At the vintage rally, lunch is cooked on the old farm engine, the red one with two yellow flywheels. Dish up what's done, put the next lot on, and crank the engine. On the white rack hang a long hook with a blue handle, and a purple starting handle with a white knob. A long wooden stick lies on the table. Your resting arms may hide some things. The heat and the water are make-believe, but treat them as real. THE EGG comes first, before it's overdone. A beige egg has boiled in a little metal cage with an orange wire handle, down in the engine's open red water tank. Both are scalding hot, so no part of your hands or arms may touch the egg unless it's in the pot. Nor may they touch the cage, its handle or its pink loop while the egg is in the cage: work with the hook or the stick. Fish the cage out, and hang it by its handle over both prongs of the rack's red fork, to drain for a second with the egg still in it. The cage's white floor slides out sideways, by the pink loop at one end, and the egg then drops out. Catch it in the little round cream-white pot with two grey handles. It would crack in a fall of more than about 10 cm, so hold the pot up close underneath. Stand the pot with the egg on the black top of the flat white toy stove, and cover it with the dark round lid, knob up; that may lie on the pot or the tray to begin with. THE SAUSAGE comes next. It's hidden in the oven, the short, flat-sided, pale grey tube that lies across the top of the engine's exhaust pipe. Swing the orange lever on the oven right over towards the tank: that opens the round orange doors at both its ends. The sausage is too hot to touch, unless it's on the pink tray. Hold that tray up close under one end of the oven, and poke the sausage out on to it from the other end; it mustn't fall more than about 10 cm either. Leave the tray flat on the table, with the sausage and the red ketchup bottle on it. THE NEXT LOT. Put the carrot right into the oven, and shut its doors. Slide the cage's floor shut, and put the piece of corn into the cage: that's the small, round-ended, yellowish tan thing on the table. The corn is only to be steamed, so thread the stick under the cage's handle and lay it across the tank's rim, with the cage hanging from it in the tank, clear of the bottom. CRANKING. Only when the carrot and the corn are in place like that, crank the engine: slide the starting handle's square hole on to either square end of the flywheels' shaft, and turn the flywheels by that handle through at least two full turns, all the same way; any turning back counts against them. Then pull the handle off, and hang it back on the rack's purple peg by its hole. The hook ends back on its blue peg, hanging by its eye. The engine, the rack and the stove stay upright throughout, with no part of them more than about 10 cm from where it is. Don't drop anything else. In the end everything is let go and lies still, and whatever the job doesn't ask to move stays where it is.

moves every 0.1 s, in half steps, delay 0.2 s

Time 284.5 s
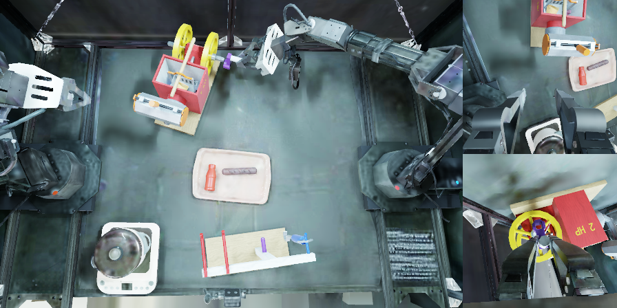C577 R509687359430571501472474408013 L431634306529595512593475474034

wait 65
R496500501
R492500499
R490500500
R487502500
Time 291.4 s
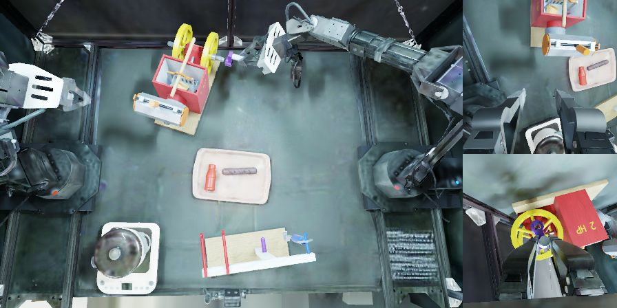C577 R509687360430571502472474408013 L431634306529595512593475474034

R486504499
R483508498
R486510499
R491514495
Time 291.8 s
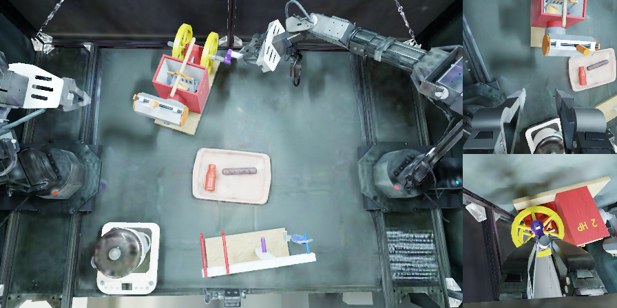C577 R509685361429571503472475407013 L431634306529595512593475474034

R492514496
R492514494
R493516495
R492510494
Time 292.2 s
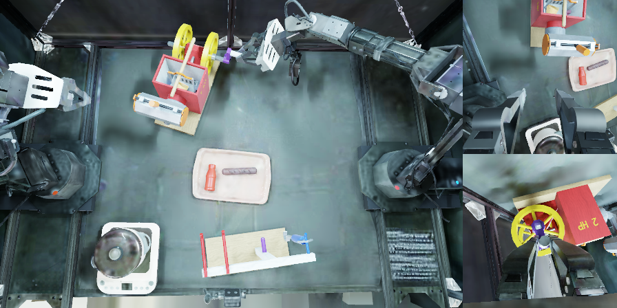C577 R508685361429571503472475407013 L431634306529595512593475474034

R493508495
R495500497
hold
hold
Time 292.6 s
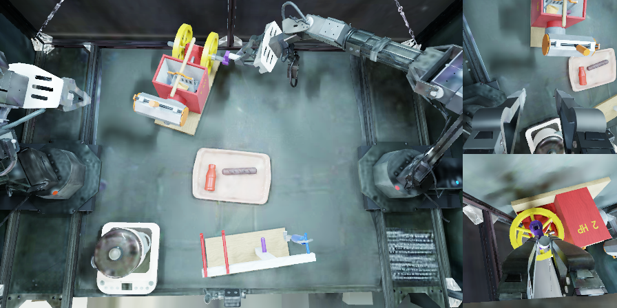C577 R507687360430571502472474408013 L431634306529595512593475474034

hold
R501498507
R503498510
R496498508
R494498508
R489496506
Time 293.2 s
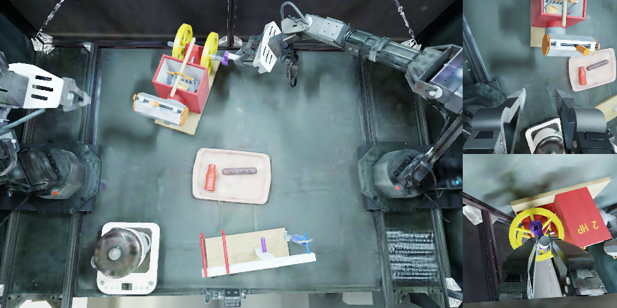C577 R507687360430571501472474408013 L431634306529595512593475474034

R488498504
R488498504
R487496503
R490496500
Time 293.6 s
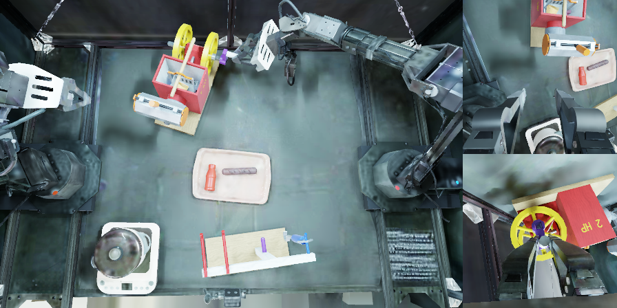C577 R505687362430571502471474408013 L431634306529595512593475474034

R496496501
hold
hold
R498496501
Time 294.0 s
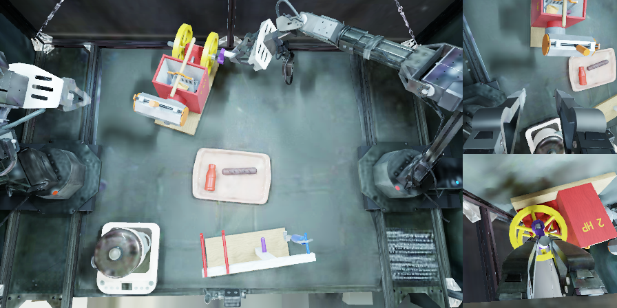C577 R504687362430571502472474408013 L431634306529595512593475474034

R498496501
hold
R499496498
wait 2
R498496501
hold
R502498506
R506500513
R510506528
R513508538
R517524546
R518536550
R516552541
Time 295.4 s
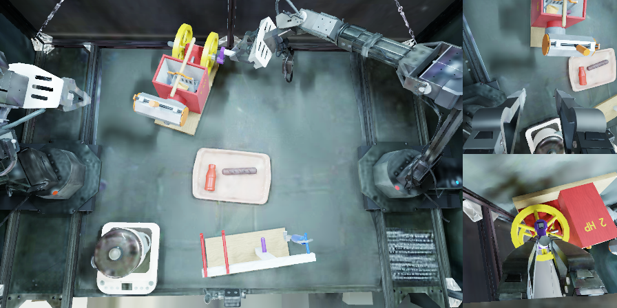C577 R504688365430571501473474407013 L431634306529595512593475474034

R510560528
R502562506
R496564488
R493556472
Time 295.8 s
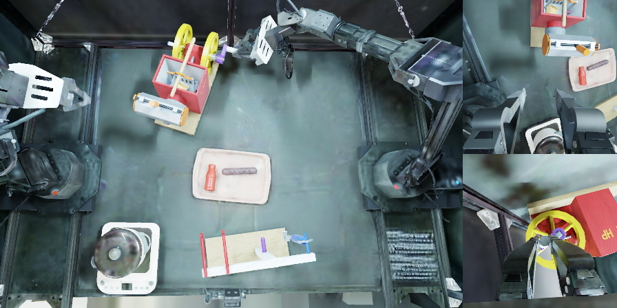C577 R506695370429571502473475407013 L431634306529595512593475474034

R492556458
R487544443
R483534431496496498490
R481512426496494498490
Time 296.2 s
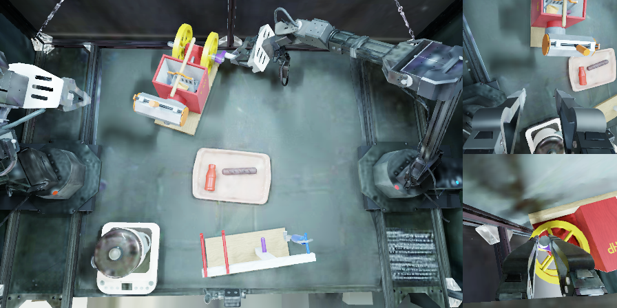C577 R505701368429570504470475408013 L431634306529595512593475474034

R481494423496494498490
R484468436
R491454451
R497444471
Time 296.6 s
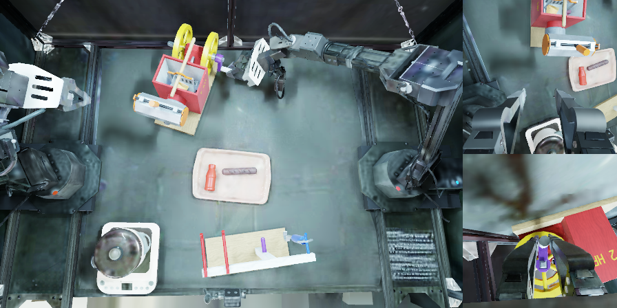C577 R501703359429571502470473408013 L431634306529595512593475474034

R504438489
R512442508
R514442520
R519452536
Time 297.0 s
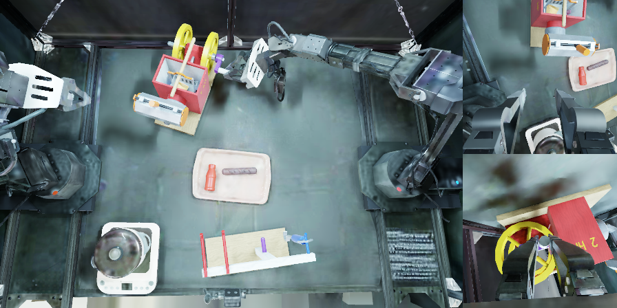C577 R500695354429571501471473408013 L431634306529595512593475474034

R522460546
R524474558
R528488563
R523508556
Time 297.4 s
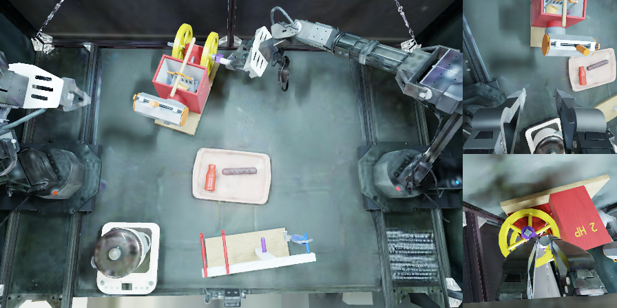C577 R502688359429571500473473408013 L431634306529595512593475474034

R523524556
R520542550
R517552540
R508560519
